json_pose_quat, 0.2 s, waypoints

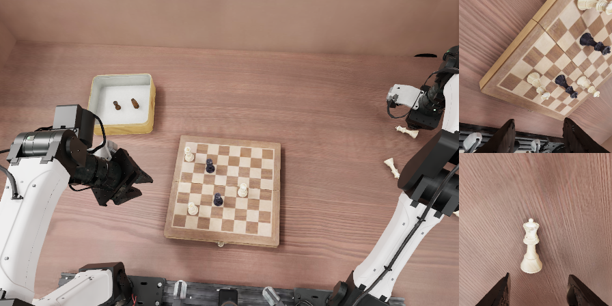R 480 -475 79, 17 -14 -98, 89 -40 21, 36. L 212 199 169, 12 -46 -88, 66 -62 42, 36. Camera 2 -6 809, 42 3 -90, 7 -100 0
{"right": {"position": [0.480, -0.475, 0.079], "rotation": [0.105, 0.836, 0.538, 0.033], "gripper": 0.036}, "left": {"position": [0.212, 0.199, 0.169], "rotation": [0.246, 0.900, 0.358, -0.029], "gripper": 0.036}}

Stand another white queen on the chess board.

{"right": {"position": [0.482, -0.472, 0.073], "rotation": [0.103, 0.830, 0.548, 0.026]}, "left": {"position": [0.213, 0.199, 0.171], "rotation": [0.247, 0.900, 0.359, -0.027]}}
